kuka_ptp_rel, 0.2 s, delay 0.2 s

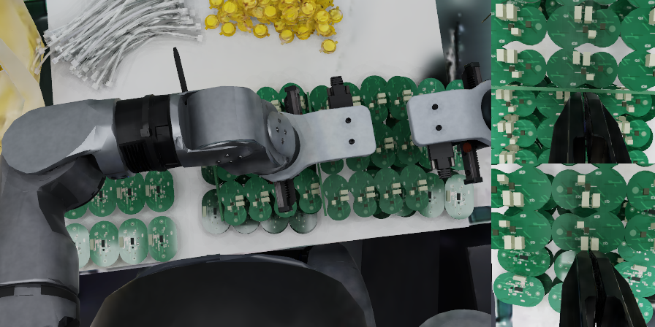R joints -49 -85 69 1 27 -4 55, 216 -211 54, -3 42 -91, 100 7 0, 0. L joints -78 17 -69 -3 -74 73 7, 205 -84 54, 4 -40 -92, -100 -9 0, 0. Camera 100 -2 726, 15 -1 -99, -6 -100 0

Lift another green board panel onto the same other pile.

R: PTP_REL {A1 -1.19, A2 1.17, A3 -0.06, A4 -2.87, A5 0.17, A6 4.22, A7 -0.88}
L: PTP_REL {A1 0.62, A2 3.53, A3 -0.20, A4 -3.01, A5 0.39, A6 -0.53, A7 -1.06}
